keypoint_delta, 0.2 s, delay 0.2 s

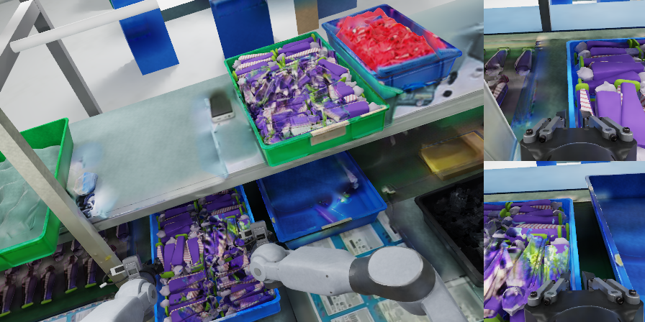R -174 1015 765, -19 59 79, 97 1 23, 20. L -521 1017 712, -19 58 79, 97 1 23, 21. Camera 1096, -15 66 73, 98 22 0

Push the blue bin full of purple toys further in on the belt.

R501480493497502498505501500 L501479493503501500494501498
